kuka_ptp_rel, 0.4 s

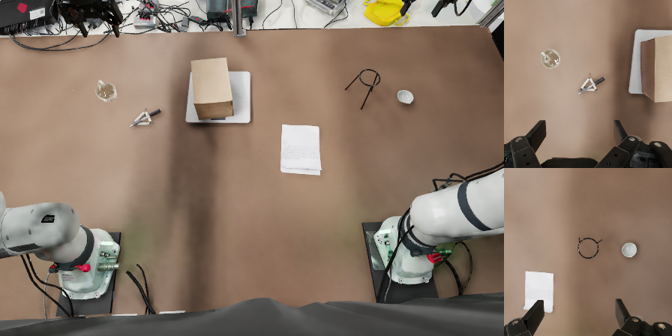R joints 1 0 0 -94 3 93 0, 551 -505 444, -3 5 -100, -1 -100 -5, 88. L joints 8 6 -23 -93 4 94 -15, 559 405 395, -8 3 -100, 0 -100 -3, 87. Camera -150 -2 1039, 38 -2 -92, -4 -100 1

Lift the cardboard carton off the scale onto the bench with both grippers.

R: PTP_REL {A1 1.25, A2 0.62, A3 1.55, A4 -3.16, A5 2.01, A6 3.93, A7 -4.46}
L: PTP_REL {A1 0.31, A2 -0.07, A3 -0.36, A4 -2.80, A5 -1.53, A6 3.57, A7 4.80}
